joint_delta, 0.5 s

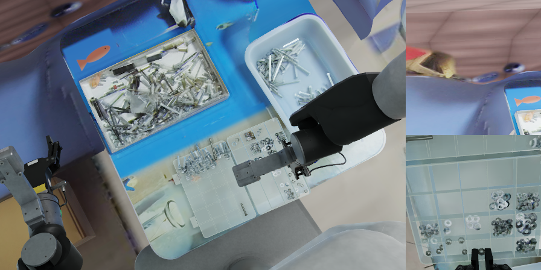R joints 47 40 -124 -86 51 35 -7, 193 -212 35, 0 -1 -100, 97 -26 1, 7. L joints 9 15 9 -85 -13 17 -2, 479 230 195, 82 -12 -56, -15 -99 0, 70. Camera 164 38 1228, 15 -10 -98, -54 -84 0

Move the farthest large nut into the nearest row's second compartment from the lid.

R325523723467837464205494
